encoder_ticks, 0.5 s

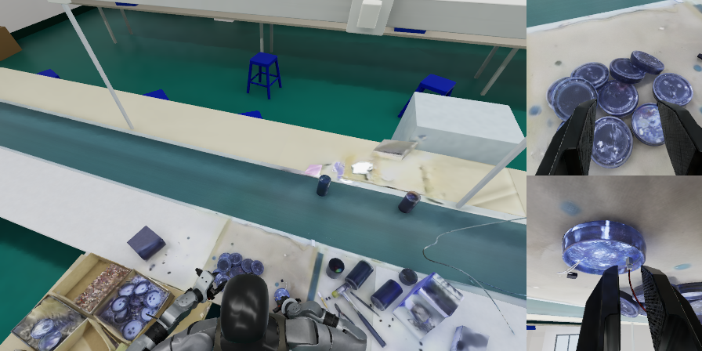R joints 0 -60 31 -55 -107 -50 40, 151 -94 31, 46 33 -82, -58 82 0, 15. L joints 45 75 25 -50 -61 14 -9, 204 134 135, 67 -57 -48, -65 -76 1, 43. Camera -103 -54 1101, 65 2 -76, 1 -100 -3
2044,1360,2405,1422,835,1485,2508,15,2555,2896,2334,1475,1355,2212,1943,43

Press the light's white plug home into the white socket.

2013,1383,2415,1433,859,1470,2532,15,2555,2896,2334,1475,1355,2212,1943,43
